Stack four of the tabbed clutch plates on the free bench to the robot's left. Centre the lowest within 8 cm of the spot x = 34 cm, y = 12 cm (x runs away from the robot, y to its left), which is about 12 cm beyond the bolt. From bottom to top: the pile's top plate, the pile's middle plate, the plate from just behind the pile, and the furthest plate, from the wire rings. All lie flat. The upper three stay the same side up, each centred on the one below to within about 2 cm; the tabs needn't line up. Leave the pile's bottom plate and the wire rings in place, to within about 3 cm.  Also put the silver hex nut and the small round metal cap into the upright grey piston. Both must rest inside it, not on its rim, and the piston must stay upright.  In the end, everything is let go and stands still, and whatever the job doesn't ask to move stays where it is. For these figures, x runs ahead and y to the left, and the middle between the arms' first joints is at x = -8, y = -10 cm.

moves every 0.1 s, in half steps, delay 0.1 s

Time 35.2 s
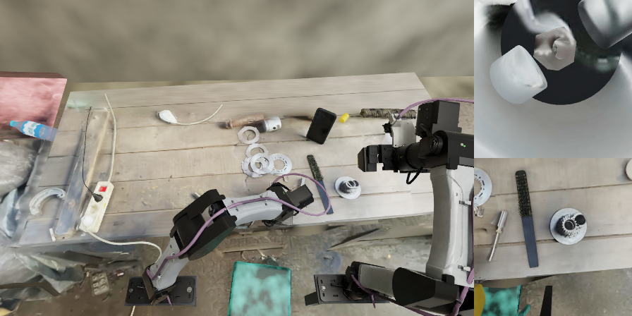C558 R594650339499589545600502500094 L529724328502597525600500490031

L498506499499500502471
L497506498499500502483
L497506498499500502483
L497506498499500502483
L496484495
L497460491
L495424485
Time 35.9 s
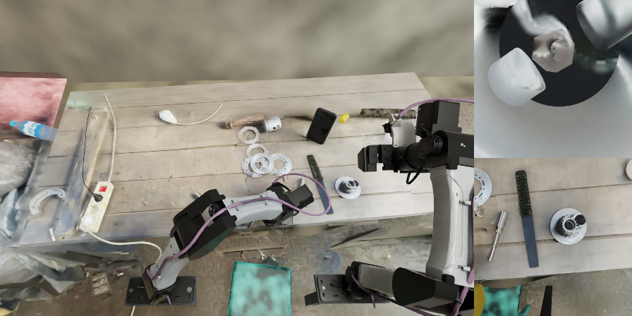C558 R594650339499589545600502500094 L529724328503597525600500490017

L496388483
L504350483499502497490
L505324482500504493490
L500358481502504494490
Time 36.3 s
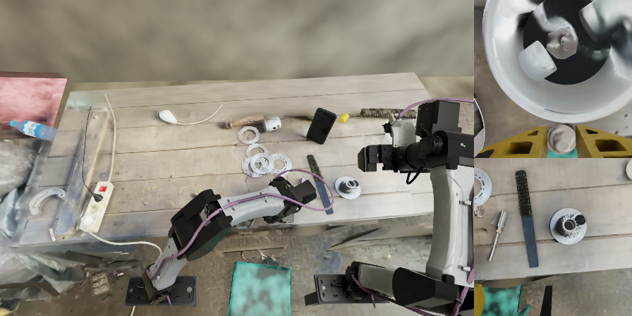C558 R594650339499589545600502500094 L528715327499597522599503490017

L495370490499506497490
L493376503496508502490
L503402533496508502490
L505442548496508502490
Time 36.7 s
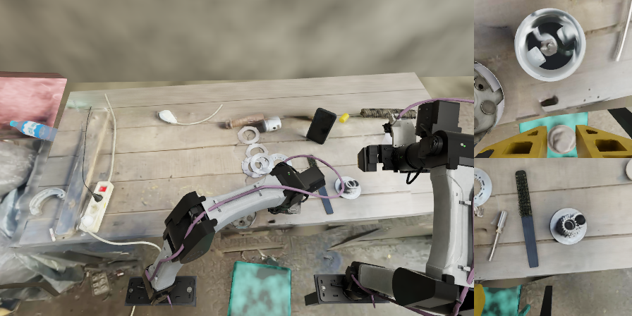C558 R594650339499589545600502500094 L530698327503597523599500488017

L492494550494508510490
L489512536492508512490
L496512517494508506490
L502502504497508501490
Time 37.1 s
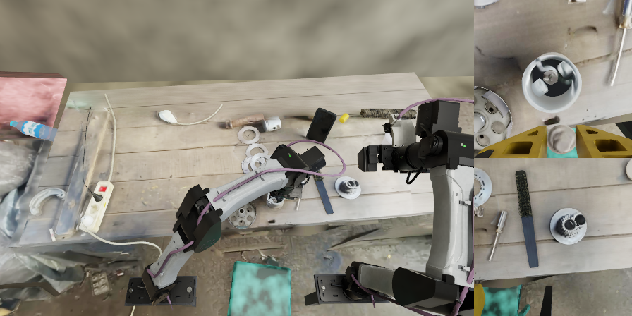C558 R594650339499589545600502500094 L531694337502598521599501485017

L504500500499506497490
L504506500
L503510502
L505508503
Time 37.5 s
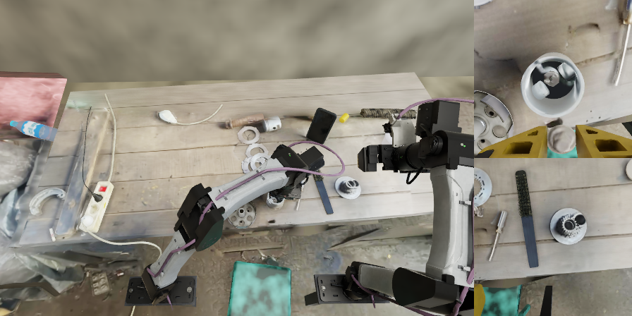C558 R594650339499589545600502500094 L531697337501598519598502483017

L506506506
L507506507
L506502506
L507494504
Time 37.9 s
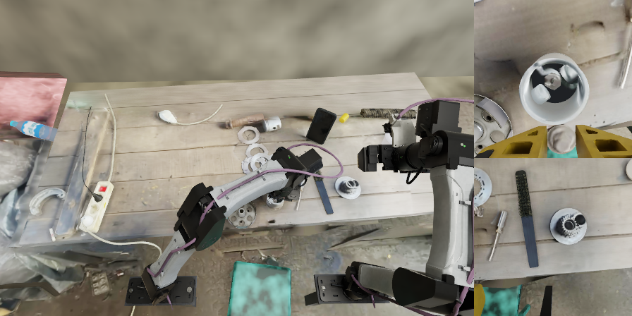C558 R594650339499589545600502500094 L531700338501598519598502482017

L506492502
L504492500
L504492500
L504490500
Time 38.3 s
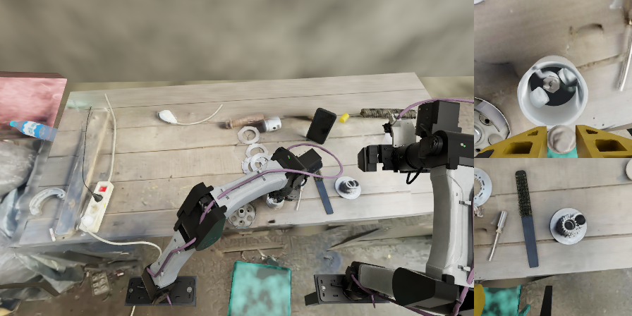C558 R594650339499589545600502500094 L531700338502598519598502482017

L504490500
L504490500
L504490500
L504490500
L504490500
L504490500
L503490499
L503490499
L502508504
L501520506
L498530506
L499526509
L503518509
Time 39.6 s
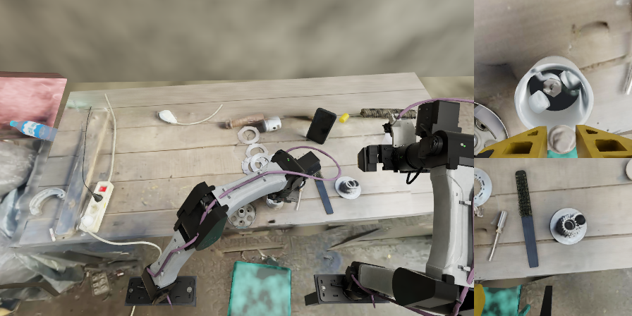C558 R594650339499589545600502500094 L531704338501598519598502482017

L503514509
L503516507
L501516506
L501514506
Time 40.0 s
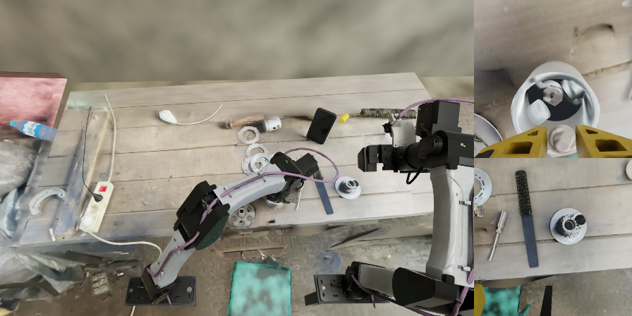C558 R594650339499589545600502500094 L531707339502598519598501482017

L501512506
L500508504
L501504503
hold
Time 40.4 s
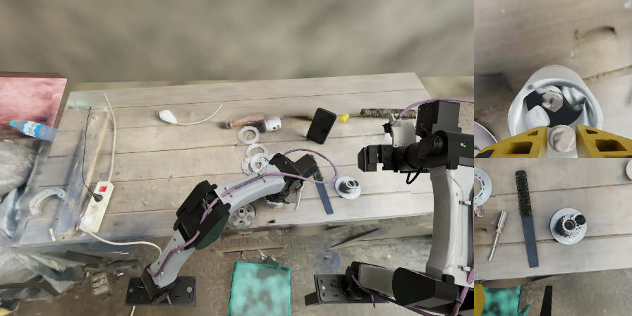C558 R594650339499589545600502500094 L531709340503598520598501482017

hold
hold
hold
hold
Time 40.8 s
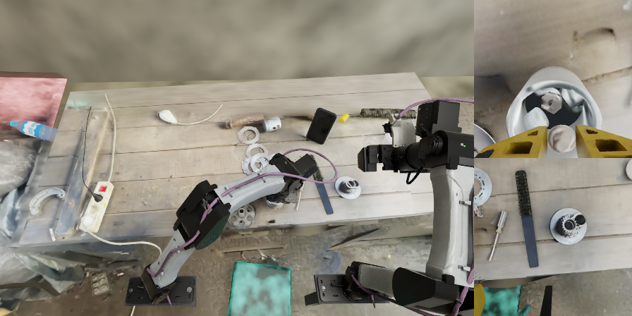C558 R594650339499589545600502500094 L531709340503598520598500482017

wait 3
L499504502
L499508502
L500510500
L502506501
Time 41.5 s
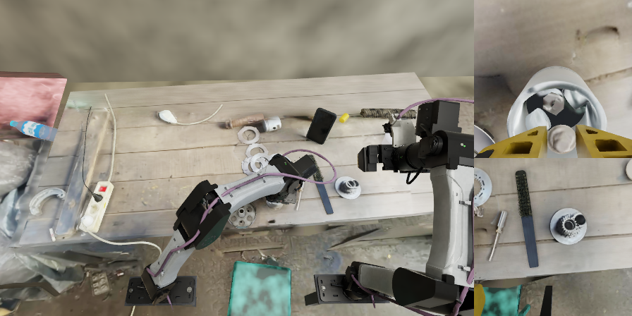C558 R594650339499589545600502500094 L530710340503598520598501482017

L503504502
L503502502
L502502501500502500514
L502502501500502500508
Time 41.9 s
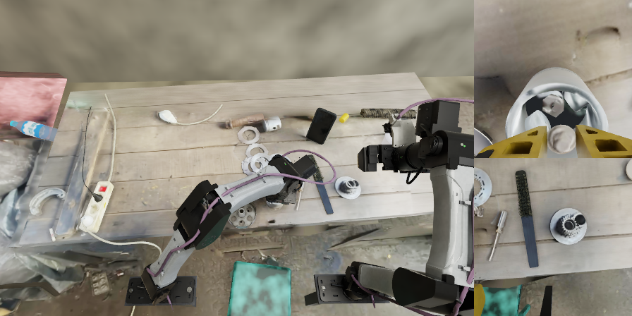C558 R594650339499589545600502500094 L531711340503598520598501482018

L500502500500500500506
hold
L502502497
L502502497
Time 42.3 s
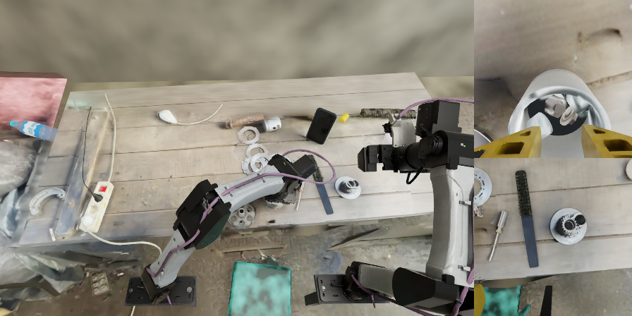C558 R594650339499589545600502500094 L530711340503598520598501482025

L504502498
L502476497
L502450497
L503416499501508498500
L502392504505516496500
L493400522506530494511
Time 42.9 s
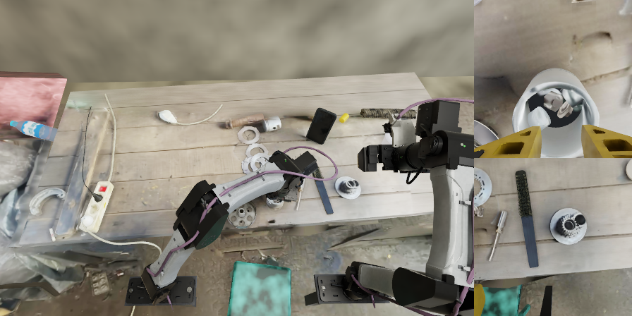C558 R594650339499589545600502500094 L531707341503598520598500482025

L480412539508542495511
L474434562510548492506
L476446577514554490500
L485458583517558485500
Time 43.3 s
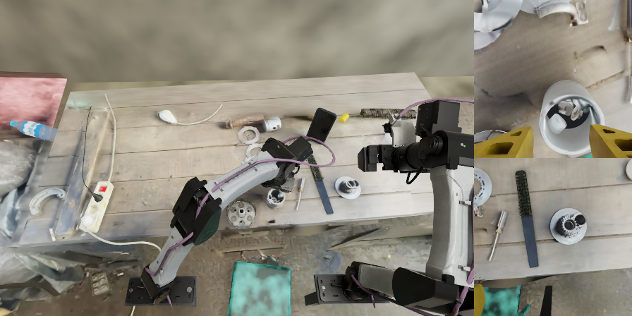C558 R594650339499589545600502500094 L529699347507598520594500467035

L495464585518560483500
L501470587519562481500
L502478585519564481500
L507484588519564481500
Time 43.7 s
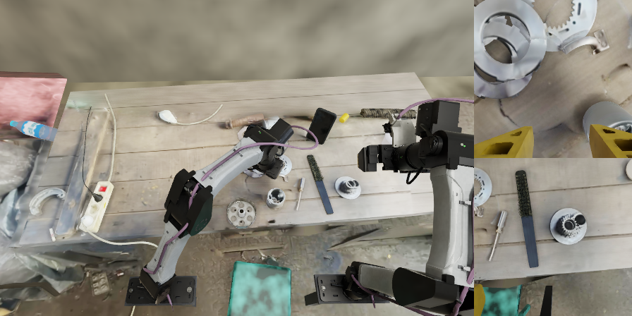C558 R594650339499589545600502500094 L523698361517596521582498443035

L508494591518564483500
L509502589517564485500
L507504585517564485500
L507510574515560484500
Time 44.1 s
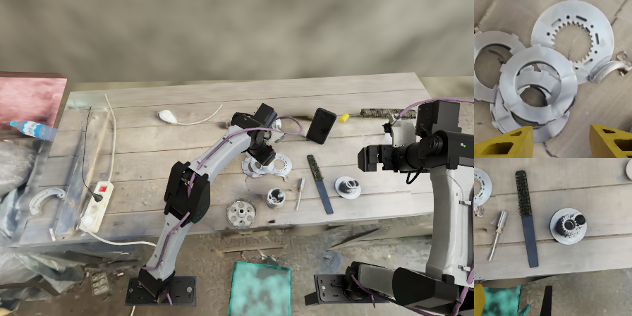C558 R594650339499589545600502500094 L521698374528594521566497425035

L506514556513556487500
L507516540509550489500
L514506519506536490500
L516508505504528491500
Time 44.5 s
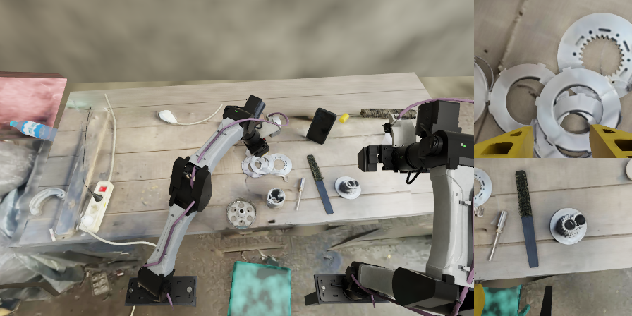C558 R594650339499589545600502500094 L519702387537591519546499411035

L515510495503520492500
L514514497503516492500
L512520500502512494500
L511512505503510492500
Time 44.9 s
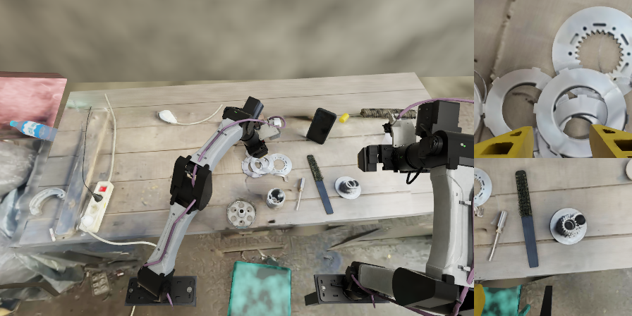C558 R594650339499589545600502500094 L520706387540591514536499407035

L513506509505510492500
L512512508504510491500
L511516505503510492500
L511510505503508492500
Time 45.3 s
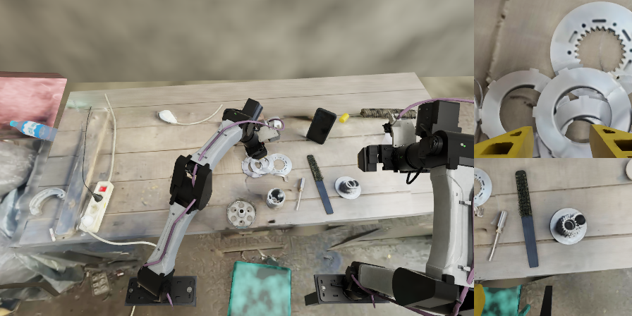C558 R594650339499589545600502500094 L520709387541590514533500406035

L511504505503506492500
L511500505502504494500
L509498504502502494500
L509498504502502494500
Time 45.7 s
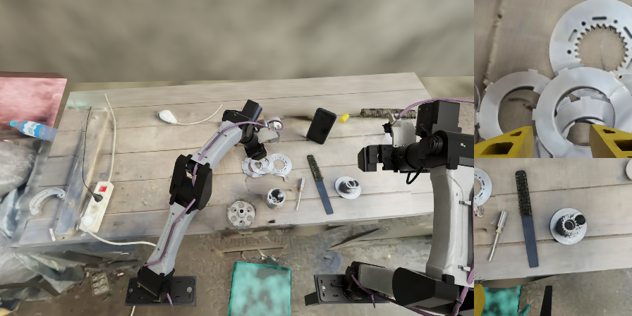C558 R594650339499589545600502500094 L520710387542590514531500405035

L509498504502502494500
L509496504502502494500
L509494504502502494500
L509494504502502494500
